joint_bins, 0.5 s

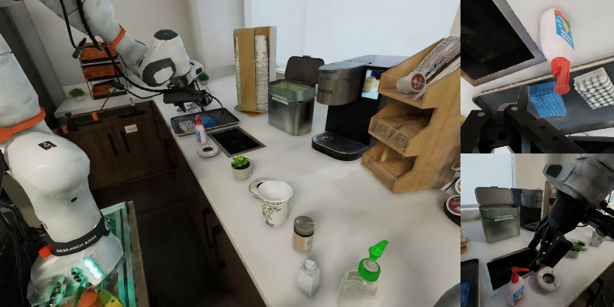R joints 32 -5 8 -140 31 162 -47, 443 380 181, 25 43 -87, -86 51 0, 76. Camera 202 -547 484, 34 80 -49, 90 -43 -9

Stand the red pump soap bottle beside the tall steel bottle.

132 154 129 139 139 144 118 174
